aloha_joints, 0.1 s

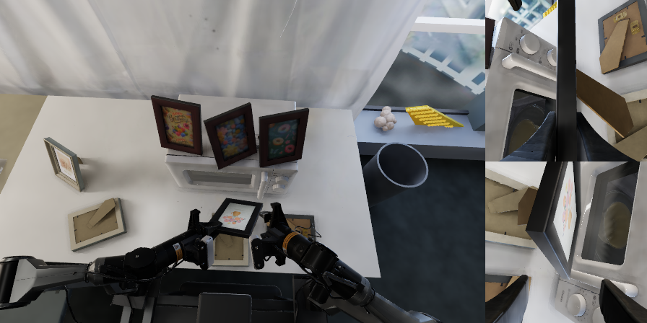R joints 56 53 -53 -10 57 -47, 156 -101 278, 46 43 -78, 81 16 57, 57. L joints -73 55 -34 54 29 -11, 143 32 251, 55 -67 -50, -71 -5 -71, 13. Camera 4 -38 992, 43 1 -90, 7 -100 2
[-1.278, 0.966, -0.600, 0.951, 0.505, -0.189, 0.13, 0.981, 0.922, -0.925, -0.181, 0.990, -0.826, 0.57]

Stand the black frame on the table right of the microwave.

[-1.281, 0.964, -0.597, 0.953, 0.513, -0.186, 0.00, 0.980, 0.922, -0.925, -0.181, 0.990, -0.829, 0.57]
